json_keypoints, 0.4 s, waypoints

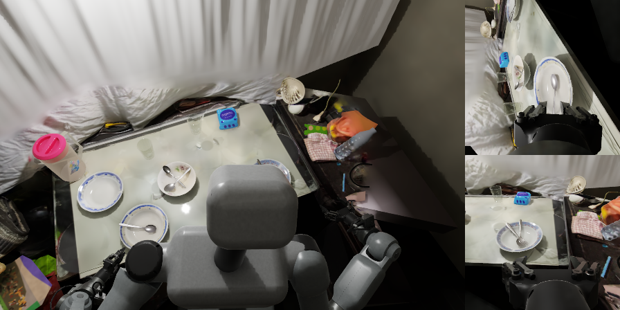R 298 -455 227, 76 29 -58, 37 -93 2, 89. L 123 438 127, 77 -28 -57, -54 20 -82, 29. Camera -142 9 1372, 51 -3 -86, -2 -100 3
{"right": {"points": [206.2, -489.9, 296.5, 277.4, -404.2, 225.9, 318.1, -505.7, 228.5]}, "left": {"points": [30.4, 471.7, 195.8, 109.9, 443.4, 107.1, 136.3, 433.6, 147.4]}}

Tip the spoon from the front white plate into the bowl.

{"left": {"points": [42.7, 467.8, 139.7, 121.4, 439.2, 50.1, 148.6, 429.5, 91.2]}}
